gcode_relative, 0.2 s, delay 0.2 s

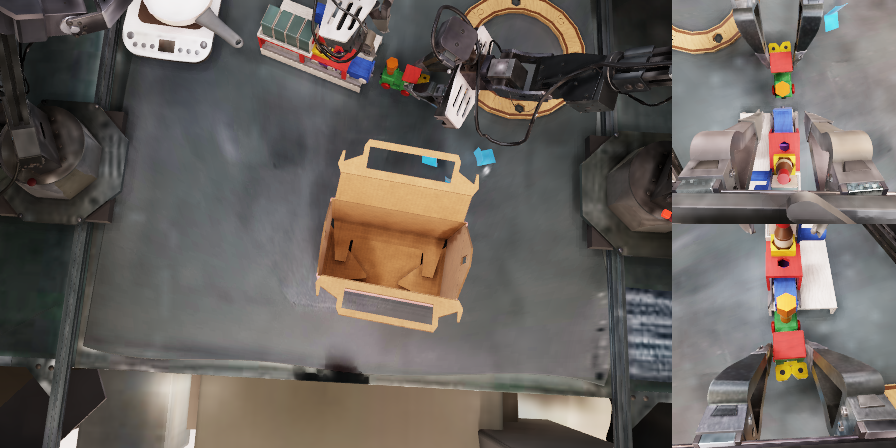R 156 -87 81, 27 74 -62, 94 -34 -1, 27. L 176 -19 153, -7 -26 -96, -93 36 -3, 37. Camera -259 20 928, 20 0 -98, 6 -100 1

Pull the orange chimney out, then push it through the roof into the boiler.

T1 G91 G1 X-0.3 Y-2.8 Z-2.0 A-0.2 B0.1 C-0.3 S0.0
T2 G91 G1 X-0.4 Y-2.8 Z-7.7 A0.5 B0.3 C0.3 S36.4
